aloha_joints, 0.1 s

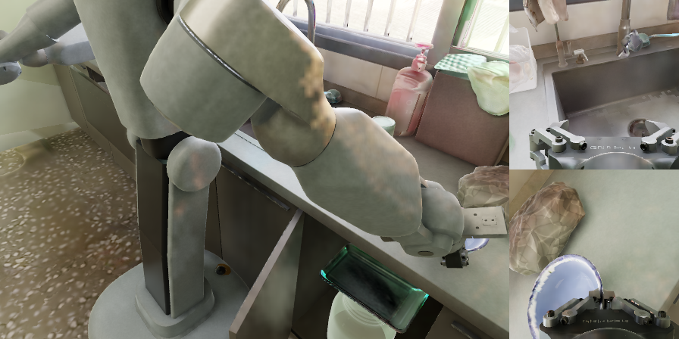R joints -164 33 86 98 123 -11 -7, 255 -666 66, 71 -13 -69, -62 -57 -53, 4. L joints 128 -70 -73 -136 -27 30 31, 311 330 138, 79 -24 -56, -30 -95 -2, 102. Camera -354 -729 596, 54 60 -59, 75 -67 0
[2.230, -1.229, -1.275, -2.382, -0.471, 0.518, 0.537, 1.00, -2.857, 0.578, 1.495, 1.713, 2.144, -0.185, -0.127, 0.04]

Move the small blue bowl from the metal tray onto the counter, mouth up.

[2.230, -1.229, -1.275, -2.382, -0.471, 0.518, 0.537, 1.00, -2.856, 0.568, 1.500, 1.715, 2.142, -0.193, -0.114, 0.00]
